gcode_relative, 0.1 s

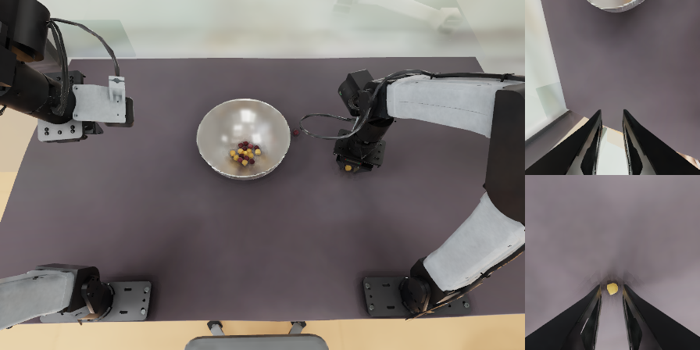R 290 -223 17, -2 0 -100, -35 -94 1, 31. L 282 285 209, 37 -3 -93, -93 -7 -37, 29. Camera -33 -2 617, 45 -2 -89, -2 -100 1

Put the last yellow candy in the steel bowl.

T1 G91 G1 X0.0 Y0.0 Z0.0 A0.0 B0.0 C0.0 S6.9
T2 G91 G1 X0.0 Y0.0 Z0.0 A0.0 B0.0 C0.0 S30.0
